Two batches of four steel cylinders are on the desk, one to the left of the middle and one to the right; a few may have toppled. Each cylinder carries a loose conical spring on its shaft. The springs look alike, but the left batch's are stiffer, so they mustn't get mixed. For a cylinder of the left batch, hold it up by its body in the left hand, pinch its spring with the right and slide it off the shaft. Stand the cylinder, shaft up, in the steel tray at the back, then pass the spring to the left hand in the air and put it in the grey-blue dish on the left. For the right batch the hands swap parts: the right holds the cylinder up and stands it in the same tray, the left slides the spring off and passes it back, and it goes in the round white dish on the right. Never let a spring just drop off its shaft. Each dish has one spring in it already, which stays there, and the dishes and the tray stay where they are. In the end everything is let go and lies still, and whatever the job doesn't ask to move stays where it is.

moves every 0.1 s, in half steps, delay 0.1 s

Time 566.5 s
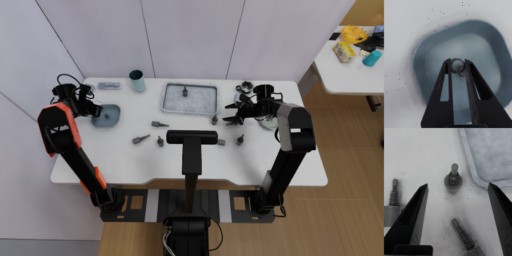C560 R541690380418552524527498596062 L397697392521577561594500467014

L496502499
L496502499
hold
hold
hold
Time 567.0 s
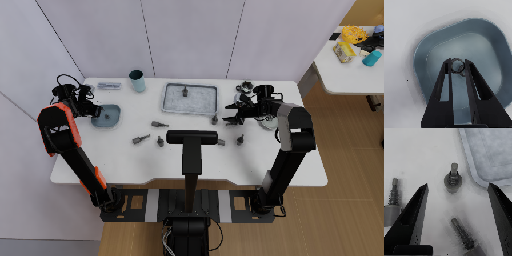C560 R541690379418552524527499596062 L396698392521577561595499468014

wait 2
R493526501 L504504510500496500490
R486552503 L510510518500492500490
R477570500496500499493 L513520519500492500490
R473574501496500499493 L518530516500492500490
R472570503 L515534513497492500490
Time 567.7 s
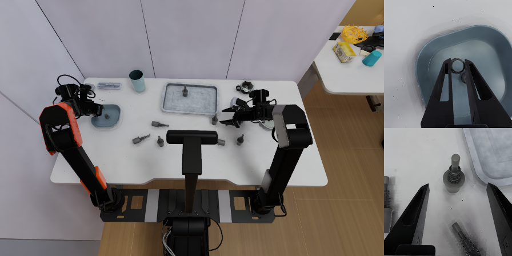C560 R537701381418552524528499596056 L396700395516576563597500476014

R470562504499498499486 L514536509
R467552504499498499486 L511538506500500500490
R472534505501500499489 L507534501
R479522504 L508528500
